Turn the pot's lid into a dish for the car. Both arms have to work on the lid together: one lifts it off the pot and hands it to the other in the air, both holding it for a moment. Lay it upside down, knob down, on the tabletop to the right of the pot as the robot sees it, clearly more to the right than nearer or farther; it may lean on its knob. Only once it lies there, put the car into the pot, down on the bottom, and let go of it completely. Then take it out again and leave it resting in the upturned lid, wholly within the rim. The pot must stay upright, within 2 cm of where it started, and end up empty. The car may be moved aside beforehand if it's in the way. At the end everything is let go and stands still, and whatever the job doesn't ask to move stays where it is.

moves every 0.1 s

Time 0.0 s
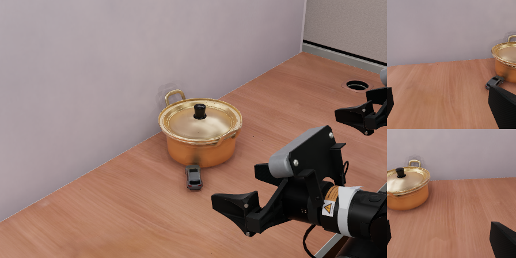C532 R570621459433534566571503571100 L513619398422522558561511578100

R502490505495504498490 L500487507497503495500
R504480509490507496490 L500474515494507490500
R502467514486509496483 L496463526491509486490
R499461517484510497487 L493461534490510484490
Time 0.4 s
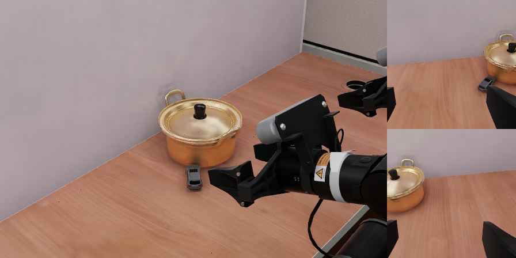C532 R571615461439544566575507565082 L512610403429534561568511573094

R496463518484507499482 L490470537490510485489
R494466519485505500487 L490478539490509486493
R493472517487502500493 L491485535491507487500
R492477514491499501492 L491490537491507488494
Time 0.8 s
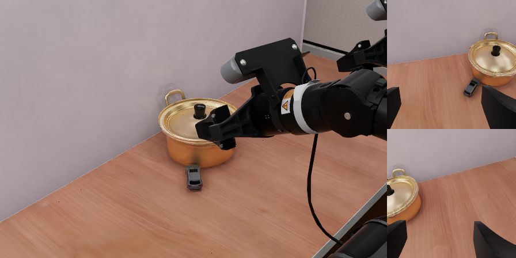C532 R570604467445555562581517557065 L508601415441551563576508565084

R491480511493498501493 L490494539491506489494
R492483510494499501500 L490496540491506489500
R495488507496499501500 L492500542491505489494
R498494504 L492503542491505490494
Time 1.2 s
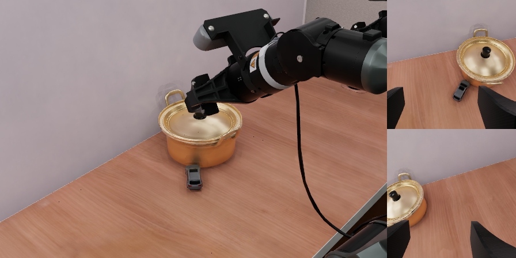C532 R567599470443558558580521557061 L505599428452563561581505558076

R499498502 L493505542491505491500
R499498501 L494510542491505492495
R499498501 L496511542491505492495
R499498502 L496513541491504492500
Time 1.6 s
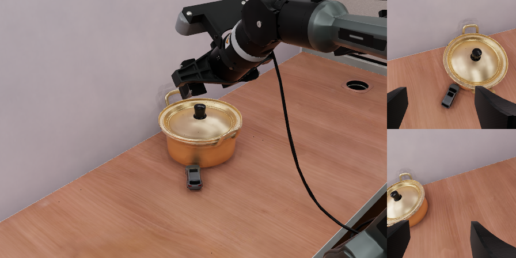C532 R567599470443558558579522557061 L502603442462573557585503553070

R500498502 L498516540491504493495
L500519539491504493495
L501521538491504494500
L502523537491504494495
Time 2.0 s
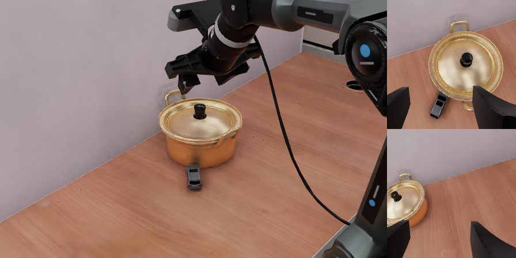C532 R567598470443558558579521557061 L501608455471581551588502548065

L503523534492503494500
L504522529493503495500
L504518523494502496500
L504515518495501497500
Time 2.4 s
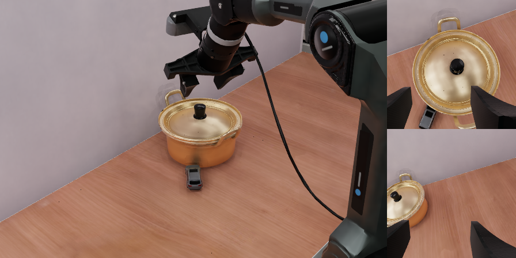C532 R567598470443558558579521557061 L502615465476586545590501544062

L504513515496501497500
L504511512496501498500
L504510510497501498500
L503508508497500498500
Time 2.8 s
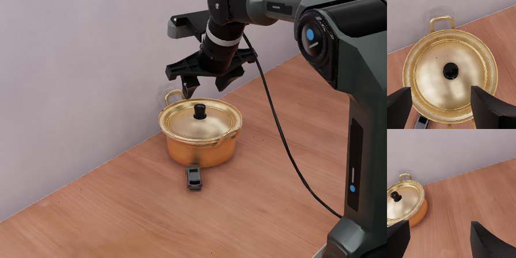C532 R567598470443558558579521557061 L503618468479588543590501543062

L503508508
L503508507498500498500
L503507507
L502506506498501499500
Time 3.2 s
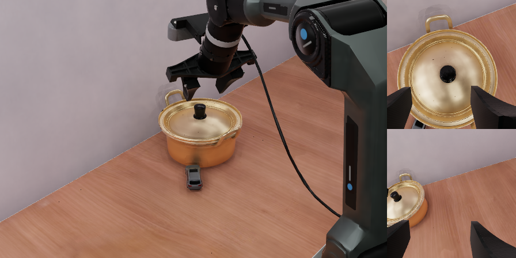C532 R567598470443558558579521557061 L503620471479589542590501543062

L502504504
L502503502
L502502501
L502502501
L502502501
L502502501
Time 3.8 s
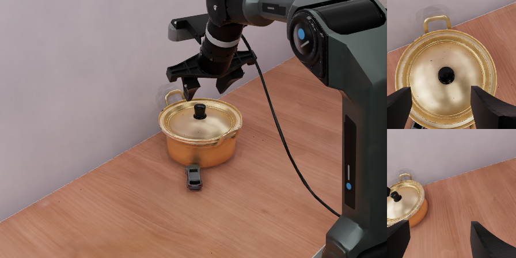C532 R567598470443558558579521557061 L503621471480589541591501542062

L502502500
L501501500
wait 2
L497508506500500500494
L495516511500500500494
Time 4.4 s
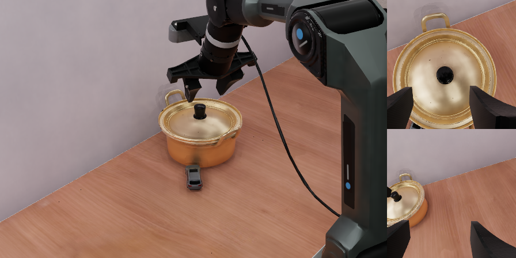C532 R567598470443558558579521557061 L503623472481590540591501542058

L493521514500500500493
L493520514501500500495
L493515513
L493510512
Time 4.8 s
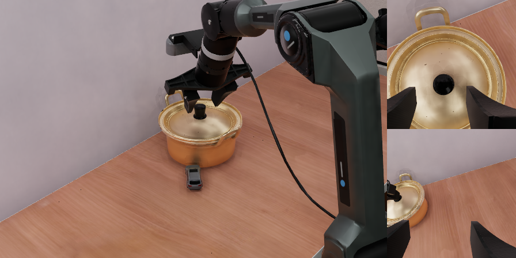C532 R567598470443558558579521557061 L502630475481590538591501542052

L494507509
L495505508
L495505507
L495505506
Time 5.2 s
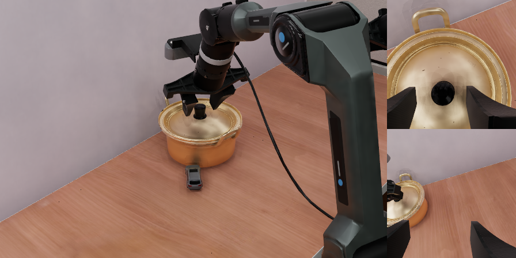C532 R567598470443558558579521557061 L501633477481590539591501542052

L495505506
L495505506
L496503505
L496500504
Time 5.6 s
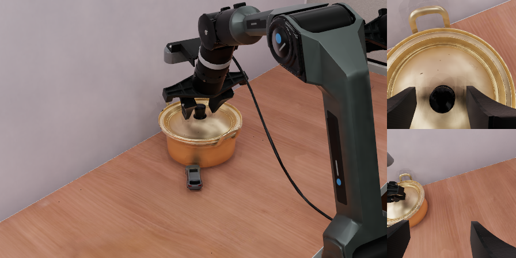C532 R567598470443558558579521557061 L501635478481590539591501542052

L496498503
L497497502
L497498502
L497498502
L498498501
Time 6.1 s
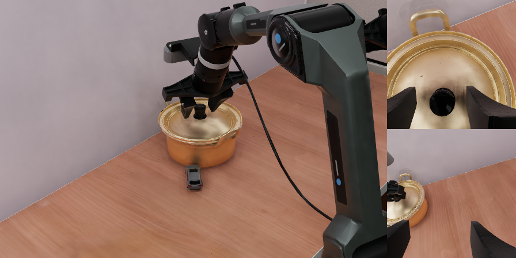C532 R567598470443558558579521557061 L500635479481590540591501542052

hold
hold
hold
hold
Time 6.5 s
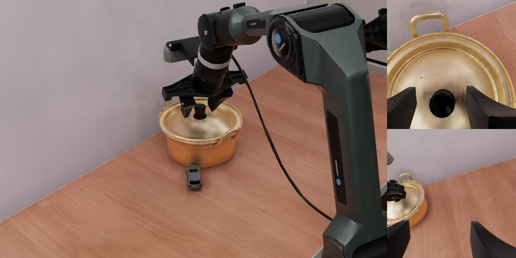C532 R567598470443558558579521557061 L500635479481590540591501542052

L500500499500500500460
L500500500500500500460
L500500500500500500463
L500500499500500500478
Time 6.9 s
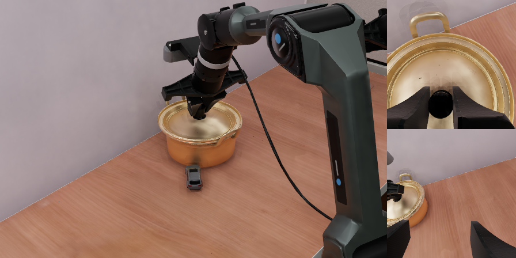C532 R567598470443558558579521557061 L500635479481589540591501542023

L500500499500500500478
L500500499500500500478
L500486499
L500471500
L504459497503498496490
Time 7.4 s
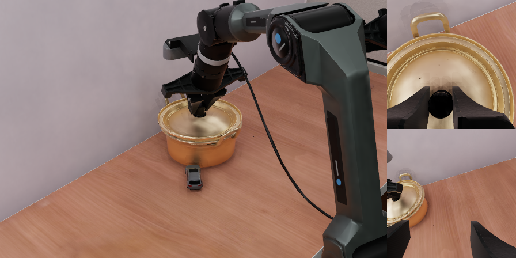C532 R567598470443558558579521557061 L500632479482590540591500542023

L508450495507497492490
L507461496506497493490
L511472494508497490490
L515480492510496486490
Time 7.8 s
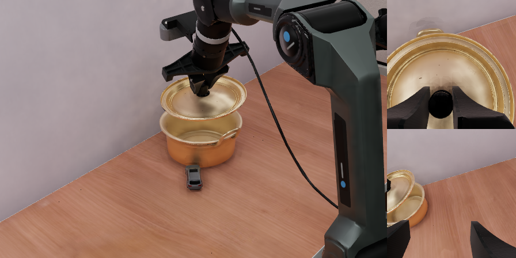C532 R567598470443558558579521557061 L503621477488588546588488545023

L519482490512495483490
L519482491514494482490
L518481492515494482490
L518481493516494482490
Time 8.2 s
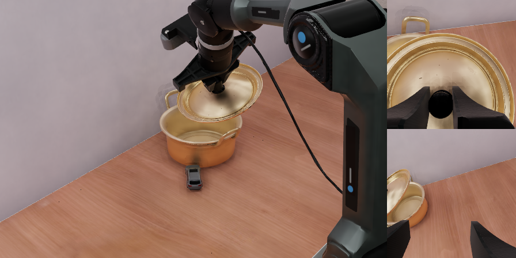C532 R567598470443558558579521557061 L509617473502582557580464548023

L518481493516494482490
L518481493515494482490
R491494494497497501500 L517481493515494482490
R483487488493493503500 L517481493515494482490
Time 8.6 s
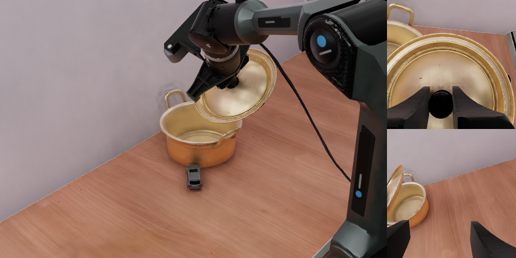C532 R566597470441559556578523558061 L515612470513570570566441547023

R476481481490490505494 L517481492515494482490
R474480479488488505494 L517481493515494482490
R480486483491491504500 L513484495511496488490
R482489485491492504500 L512485496510498489490
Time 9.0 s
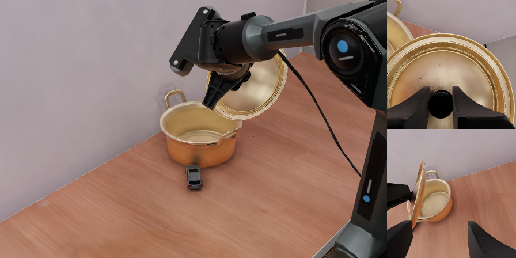C532 R559591464433561543570532563055 L519608468518557580551425542023

R483490486492493503500 L511486496509498490490
R483489486492493503500 L511488496509498491490
R486490488493494503500 L512488496508499492490
R491494492495496502500 L510489497506501494490
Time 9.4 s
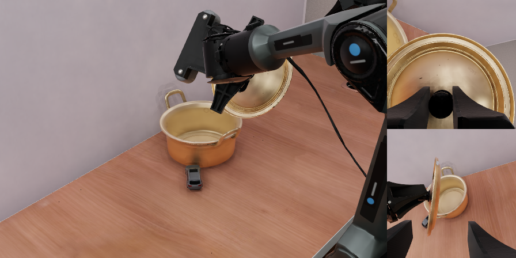C532 R555587461429562534565539565055 L521606467519549585542418538023

R492495492496496502494 L510489497505501494490
R492496493497496502494 L511490497505501494490
R492495493497496502500 L511490497506501494490
R492495493497496501500 L511489497506501494490
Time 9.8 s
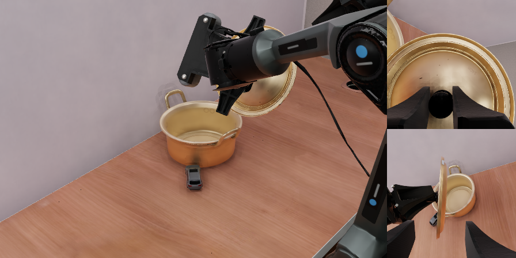C532 R552586459427561529562542566050 L523605466520545587537414536023

R493495492497496501500 L511489497506501494490
R493496492496496501500 L511489497506501494490
R495498494497498501500 L510490498505502496490
R496499496 L508491499504502497490
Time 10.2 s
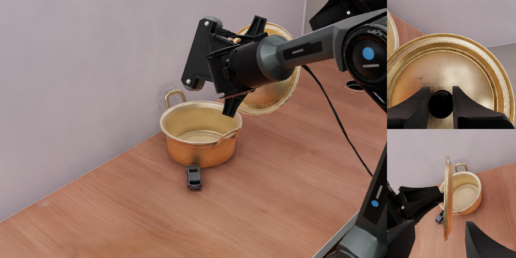C532 R551584458425562525560545567050 L524604465520541589532411534023

R498500497 L506492500503502499490
L506493500503502499490
L506493500503503499490
L506493500503503499490
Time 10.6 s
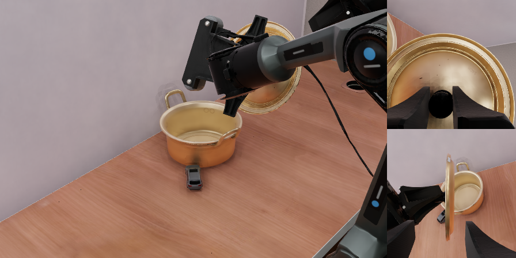C532 R551584457425562525559545567050 L525603465521540589531411532023

L505494500502502499490
L503496500
L501497501
hold
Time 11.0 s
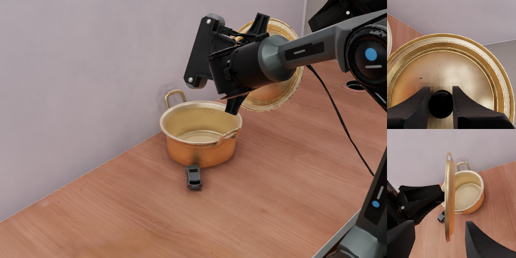C532 R550584457425562524559546567050 L526602465522538590531410531023

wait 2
R491509506500499501500
R482518510501497501500
R485517510
R483518509500499500492
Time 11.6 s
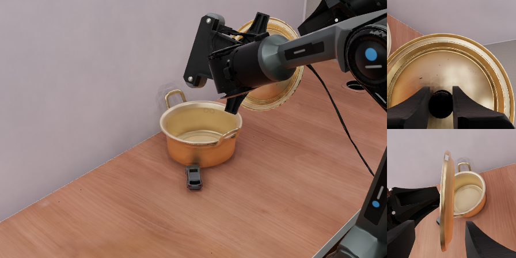C532 R546588460424561523557545568048 L525602465522538590531410531023

R482516507500500501492
R482517506500500501495
R485517507
R490512506
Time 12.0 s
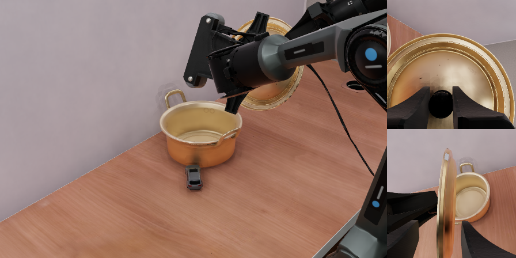C532 R540593461424561522556546569042 L525602465522538590531410531023

R492511505
R494509503
R494510503
R494510503
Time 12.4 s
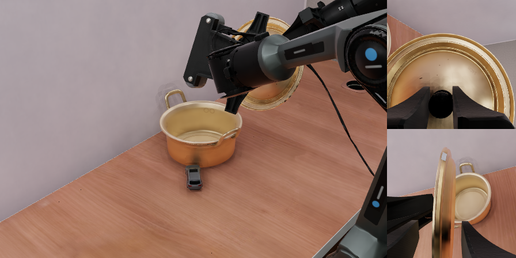C532 R538595462424561522556546569042 L525602465522538590531410531023

R494510503
R494510503
R495508502
R498506502499500499485
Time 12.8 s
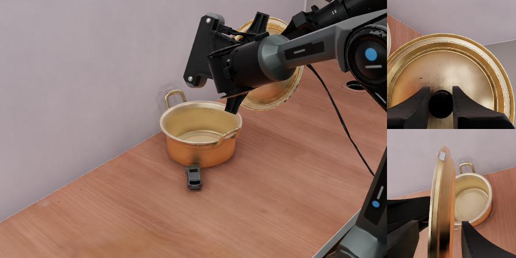C532 R536597463424561522557546569039 L525602465522538590531410531023

R499505501499500499485
R500504501499500499493
R501503500
R501503500
R501502500
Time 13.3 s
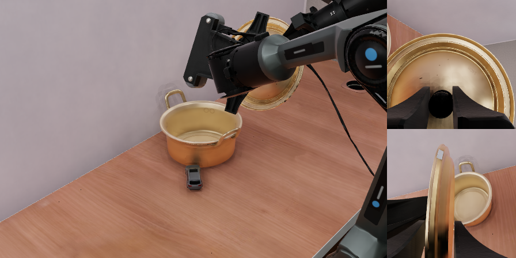C532 R535597463424561522557546568028 L525602465522538590531410531023

R501502500500500500471
R500502499500500500471
R500502499500500500486
R500501499500500500490
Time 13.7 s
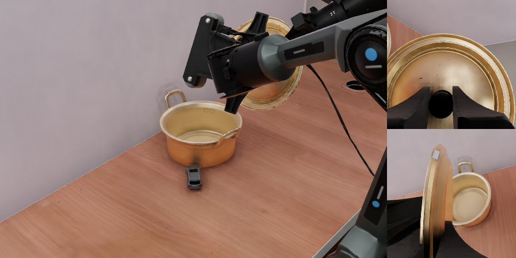C532 R536597464424561522557546568010 L525602465522538590531410531023

R500501499500500500490
R500501499500500500490
hold
hold
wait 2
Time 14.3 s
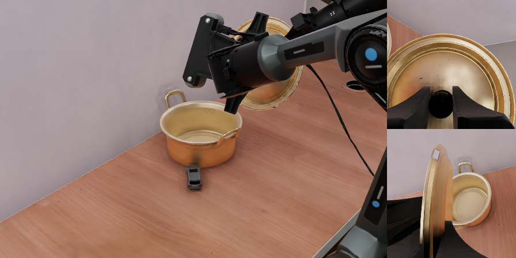C532 R535598464424561523557546568010 L525602465522538590531410531023

L501501500500500500533
L501501500500500500533
L501500500500500500526
R500497501 L500501499500500500507
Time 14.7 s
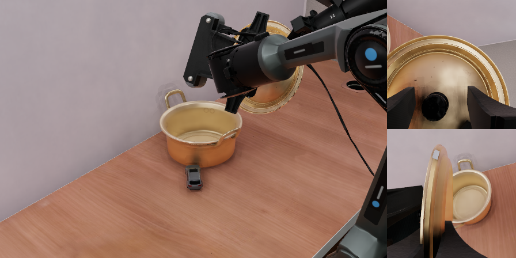C532 R536599463425562522557546568010 L525602465522538590531410530055

R500497501
R500497501
R500497501
R503501509507498496490 L496496485
R505506517513497492490 L492491472499500501500
R507509521516495489490 L490493461496497504500
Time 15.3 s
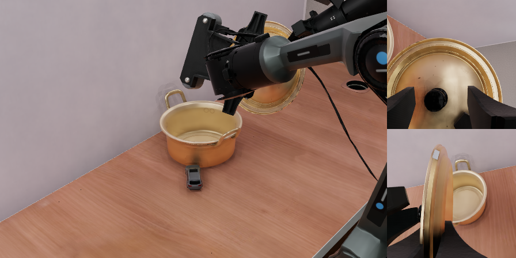C532 R537600465427564524557538573010 L523600460521538590531410531055

R507509524517496489490 L490498457492494507500
R506507522515497490490 L492503462491493507500
R506506522515496490490 L491506461489491508500
R506506524516496489490 L489508459487489509500
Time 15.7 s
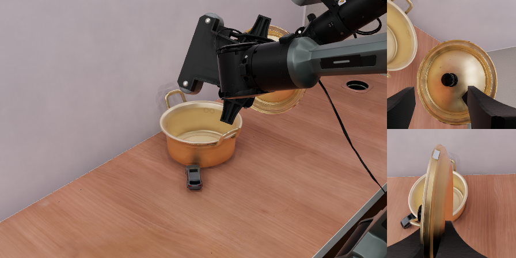C532 R539604470434568530556518581010 L521599447510547588536416541055

R505504520513496491490 L490507467489491508500
R506504521514496491490 L487508466489489509500
R506505523515495490490 L485509463488488510500
R505503520513496492490 L487507469490489508500
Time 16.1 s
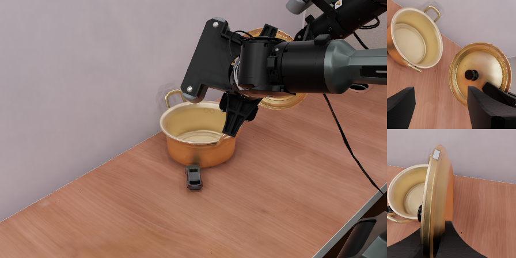C532 R541606476439570536551500586010 L518601436497557582538425554055

R505504521513495490490 L486507467489488509500
R506506522515494489490 L484508463488487510500
R504504519512495492490 L486506469490489509500
R504504520513494491490 L485506467489488510500
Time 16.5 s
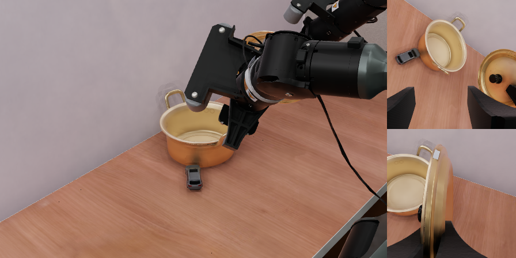C532 R542608481444571542543483588010 L515602426483565574539436566055

R505507521514493489490 L484507463488487511500
R504506517511495491490 L486505470491489509500
R505507518512494490490 L485505467490488510500
R505509519513493489490 L484505463489487511500
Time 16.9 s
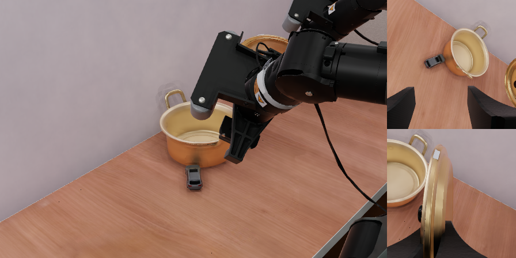C532 R544610486448571547533467588010 L512604416469571563537448577055

R504508516510494491490 L486504470491489509500
R505510517511493489490 L484504467490488510500
R505512518512492488490 L483504462489487512500
R504509515510494491490 L485502469491489510500
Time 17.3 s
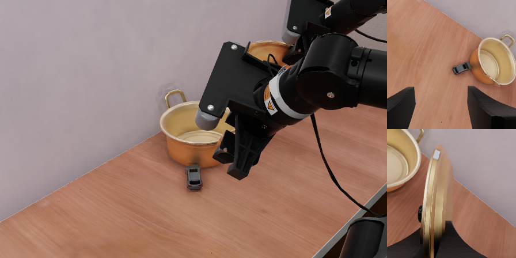C532 R545612491452571551520453586010 L509606405455574550532461586055

R504511515510493490490 L485502467490488510500
R504512516511491488490 L484502462489487512500
R504510513509493490490 L486501469492489510500
R504512513510492489490 L485501466491488511500
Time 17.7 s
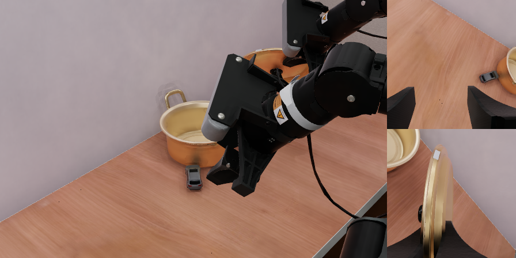C532 R545615495455571554505442581010 L506607395443574537525473593055

R505513515510491489490 L484501463490488512500
R504511513509493491490 L485500468491489511500
R504512513509492490490 L485500465490489511500
R504513513509491489490 L484500462489488512500
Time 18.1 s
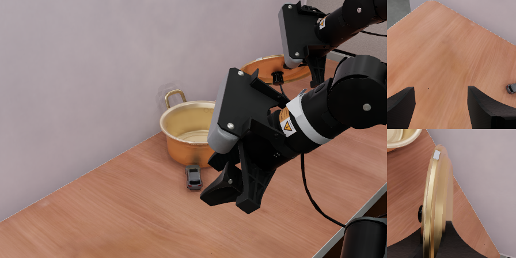C532 R546619498457570557490434575010 L503609384433571522516485598055

R504512512508492490490 L486499467491490511500
R504514512509491489490 L485499465490490512500
R504517513510490488490 L484499462488490513500
R504527514511489487490 L488498472491493510500
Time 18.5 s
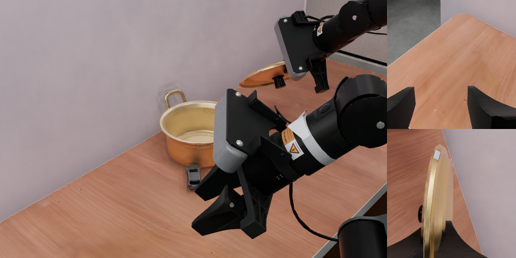C532 R547623502459570559473429565010 L499610372425566505504498600055

R504536513510489487490 L493496486495497507500
R504538508507493492490 L496495496498500504500
R503535504504497497490 L496495499500500503500
R502522502 L496495499500500503500
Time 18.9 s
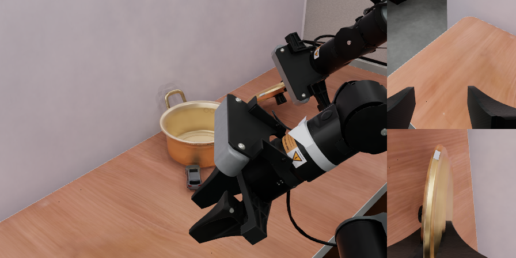C532 R548635504461570560460428557010 L498610371423564503504500600055

R503514500501501501514 L497495498500499503500
R504511498 L497496499
R505513496500501501506 L498498499
R506516495 L499499499
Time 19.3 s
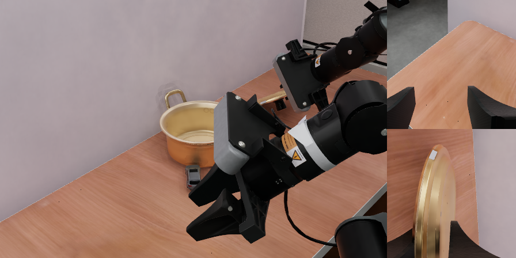C532 R548638503460568561460427556020 L498609370422562502503500600055

R505516495499501501507
R505515496499502501509
R505513497499502501505
R504512498499501500520
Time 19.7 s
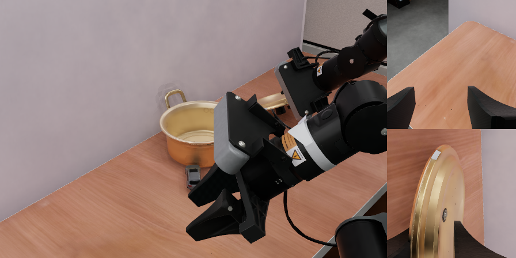C532 R549641502460568561460427556032 L498609370422562502503500600055

R504512498499501500520
R504513498499502500510
R504511498
R503508499
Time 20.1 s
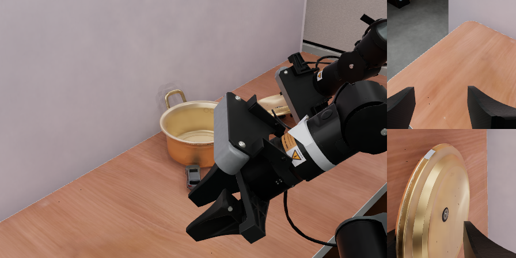C532 R550644502460569561460427556046 L498609370422562502503500600055

R503505499
R502504499
R502504499
R502504499
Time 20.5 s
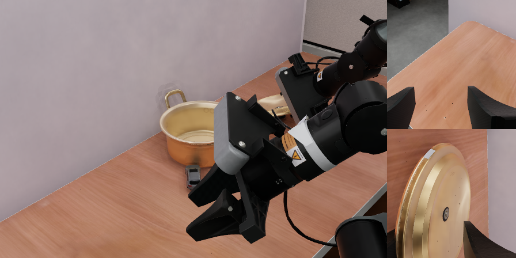C532 R550644502461569561461427556046 L498609370422562502503500600055

R502503499
R502502499
R501502499
R501502499
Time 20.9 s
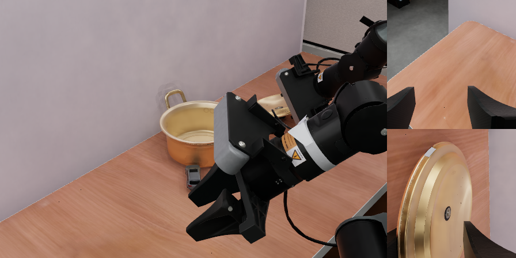C532 R550645502461569561461427557046 L498609370422562502503500600055

hold
hold
hold
hold
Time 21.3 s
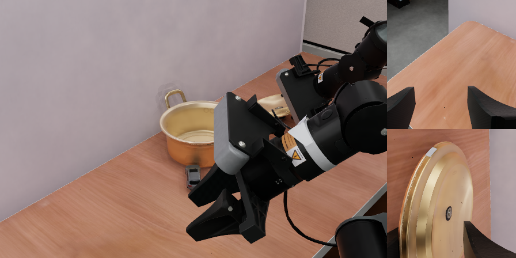C532 R550645502461569561461427557046 L498609370422562502503500600055

R505490491
R511480481
R516469470498500501500
R519465464497500502500
